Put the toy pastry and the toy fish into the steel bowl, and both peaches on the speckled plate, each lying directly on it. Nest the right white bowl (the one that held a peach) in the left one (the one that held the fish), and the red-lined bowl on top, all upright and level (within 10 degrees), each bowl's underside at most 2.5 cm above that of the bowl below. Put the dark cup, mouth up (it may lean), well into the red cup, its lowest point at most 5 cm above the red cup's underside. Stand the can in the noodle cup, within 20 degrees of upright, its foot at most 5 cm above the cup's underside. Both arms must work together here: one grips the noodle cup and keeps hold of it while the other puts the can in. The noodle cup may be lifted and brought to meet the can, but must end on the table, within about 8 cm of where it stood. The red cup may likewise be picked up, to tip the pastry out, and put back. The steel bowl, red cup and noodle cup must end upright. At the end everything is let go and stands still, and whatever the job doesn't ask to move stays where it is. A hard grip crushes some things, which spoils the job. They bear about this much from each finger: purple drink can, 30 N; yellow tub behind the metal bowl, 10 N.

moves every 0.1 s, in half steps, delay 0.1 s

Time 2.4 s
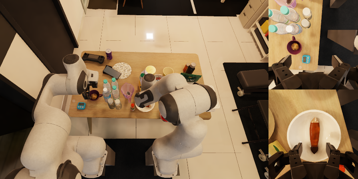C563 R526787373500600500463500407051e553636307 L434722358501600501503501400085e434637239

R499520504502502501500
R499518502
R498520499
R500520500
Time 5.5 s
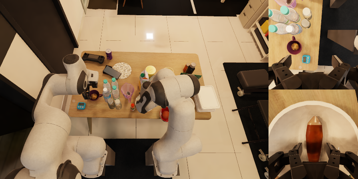C563 R526810373500600500463500407050e547650328 L434722358501600501503501400085e434637239

R500498500500500500460
R500498500500500500461
R501498498500500500469
R501498498498500499470
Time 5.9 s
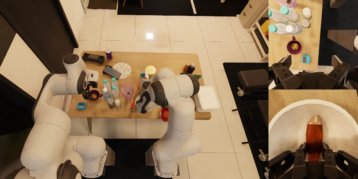C563 R526810373500600500463500407030e546650328 L434722358501600501503501400085e434637239

R501498498498500499470
R500498500500500500470
hold
hold
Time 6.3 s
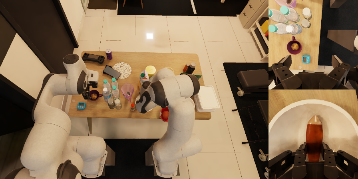C563 R526810373500600500463500407030e547650328 L434722358501600501503501400085e434637239

hold
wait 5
R500470500
R500440500
R510410503498498499490
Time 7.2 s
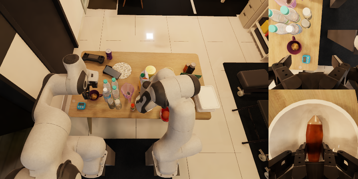C563 R526807374500600500463500407030e548648325 L434722358501600501503501400085e434637239

R519408508498496499490
R535440523498492499490
R544468532500488500490
R551486539500488500490
